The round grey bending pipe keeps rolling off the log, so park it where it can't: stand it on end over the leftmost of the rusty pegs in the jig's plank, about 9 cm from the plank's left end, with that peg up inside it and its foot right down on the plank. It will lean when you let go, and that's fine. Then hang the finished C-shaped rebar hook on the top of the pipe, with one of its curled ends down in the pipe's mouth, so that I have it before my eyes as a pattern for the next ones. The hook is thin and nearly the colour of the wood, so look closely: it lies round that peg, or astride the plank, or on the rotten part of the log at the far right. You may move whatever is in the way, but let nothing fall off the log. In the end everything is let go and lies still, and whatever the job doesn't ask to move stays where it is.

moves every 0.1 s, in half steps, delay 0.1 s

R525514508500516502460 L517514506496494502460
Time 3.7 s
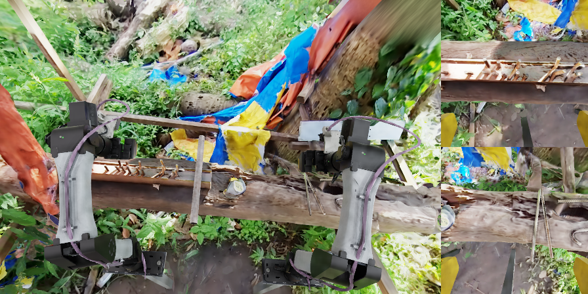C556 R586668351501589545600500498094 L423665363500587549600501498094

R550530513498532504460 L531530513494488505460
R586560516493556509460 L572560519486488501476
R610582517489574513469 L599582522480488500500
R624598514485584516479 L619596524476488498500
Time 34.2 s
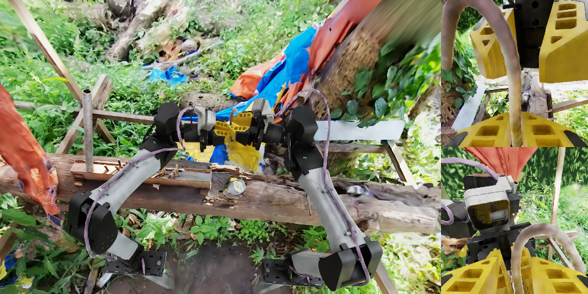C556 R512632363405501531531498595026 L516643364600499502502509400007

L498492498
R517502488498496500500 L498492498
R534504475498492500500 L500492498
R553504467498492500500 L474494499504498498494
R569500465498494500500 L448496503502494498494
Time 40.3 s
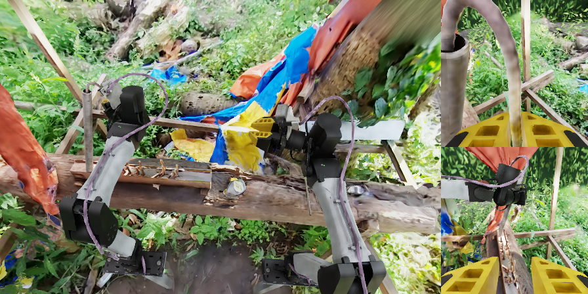C556 R526632359405500530530498595026 L412649400425517564565501576007

L488500497503500510494
L490496501503502512494
L490494499503502512494
L492494499503502512494
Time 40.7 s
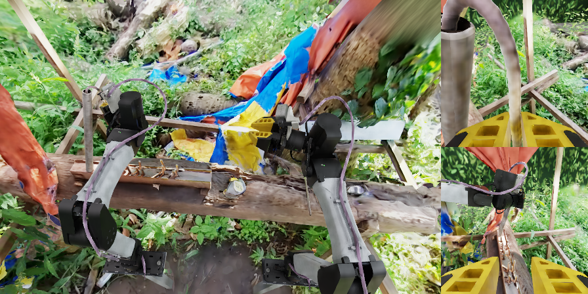C556 R526632359405500530530498595026 L409652399425515564565506575007

L494492501503502510494
L494492501503502510494
L492494501503502510494
L492500501501502510494
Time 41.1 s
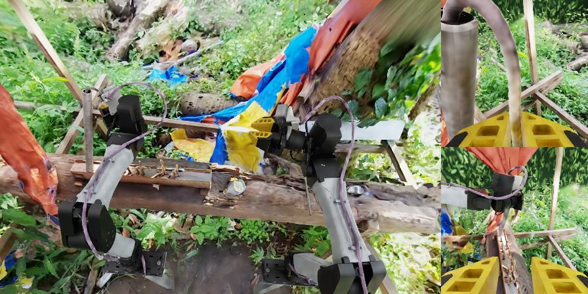C556 R526632359405500530530498595026 L408652398424512564565510575007

L490502499499500508494
L494498501501500506494
L494498499
L494498499
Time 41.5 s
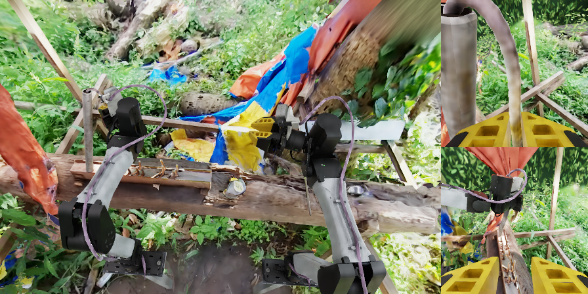C556 R526632359405500530530498595026 L408653398425511565566512574007

L494498501
L494498501
L494498501
L494498501
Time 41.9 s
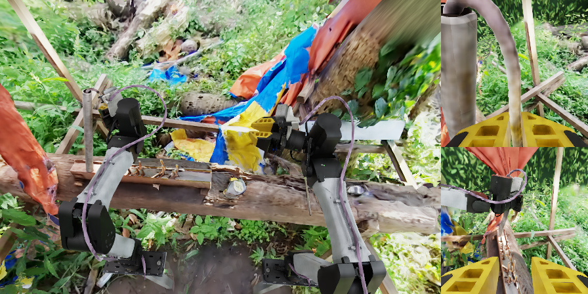C556 R526632359405500530530498595026 L408653398425510565566513574007

L496498500
L496498498
L496498498
L496498498
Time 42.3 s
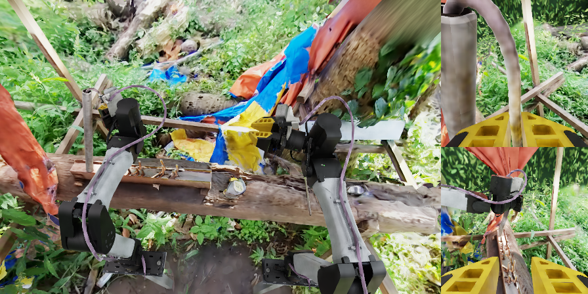C556 R526632359405500530530498595026 L408653398425510565566513574007

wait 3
L498498498500498502515
L498498498500498502515
L500498498500498500512
L506504501
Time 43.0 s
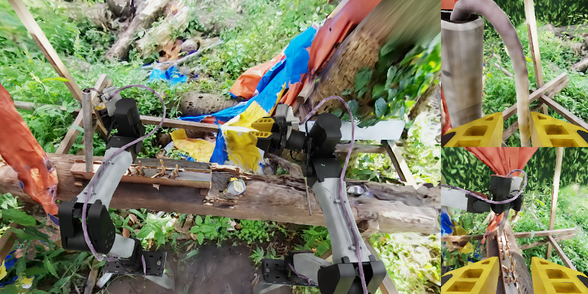C556 R526632359405500530530498595026 L406652398424509564564516575021

L506504501
L506504501
L506504501
L506504501
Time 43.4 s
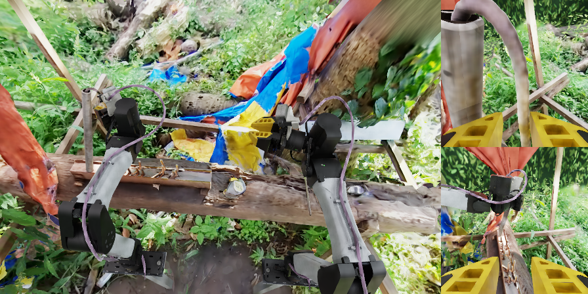C556 R526632359405500530530498595026 L406652398424509564564515575021

L516506482498496498500
L524508461494492499500
L548504437494490501500
L565502423494492503500
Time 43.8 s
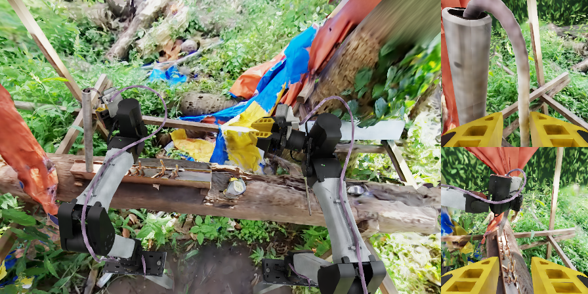C556 R526632359405500530530498595026 L409652395422509562563514577021

L571504427494496503500
L566508437492498503500
L552510457494502501500
L546512473496504500500
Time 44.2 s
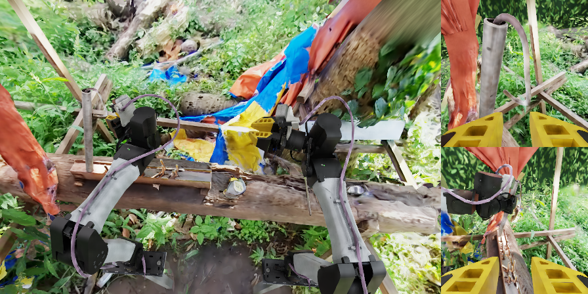C556 R526632359405500530530498595026 L422649383423508563564512576021

L527512487
L514512495
L504512498
L502512500
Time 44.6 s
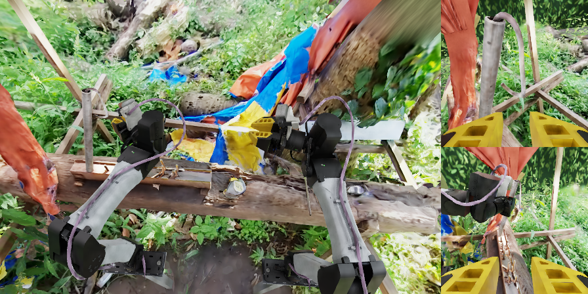C556 R526632359405500530530498595026 L425649382423508563564512576021

L504510502494502501500
L504510502
L504508502
L504504504
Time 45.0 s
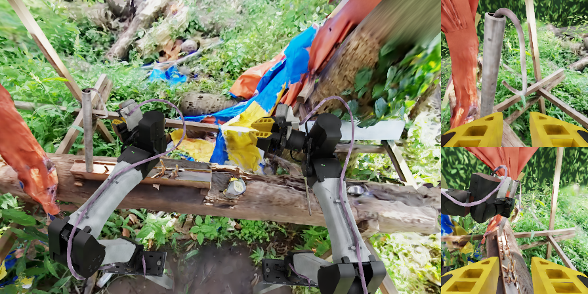C556 R526632359405500530530498595026 L425650381423509563564513576021

L504502504
L502500504
L502500504
L502500504
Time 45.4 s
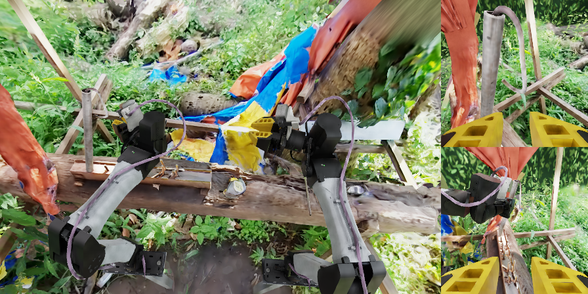C556 R526632359405500530530498595026 L425650381423509563564514576021

L502500504
L502500504
L502500504
hold
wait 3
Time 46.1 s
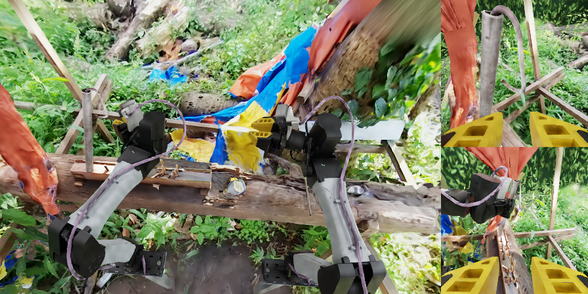C556 R526632359405500530530498595026 L425650381423509564564514575021

hold
hold
hold
hold
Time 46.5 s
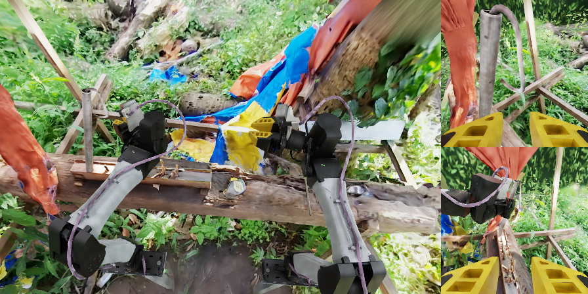C556 R526632359405500530530498595026 L425651382424510564564514575021

hold
hold
hold
hold
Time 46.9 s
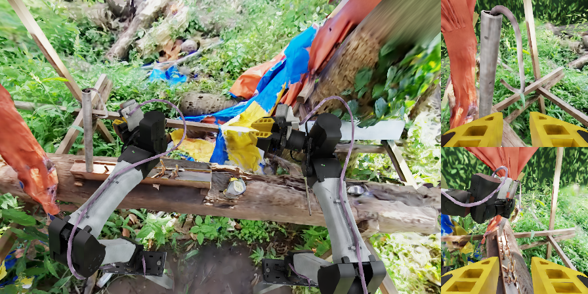C556 R526632359405500530530498595026 L425650382424509564564514575021

done
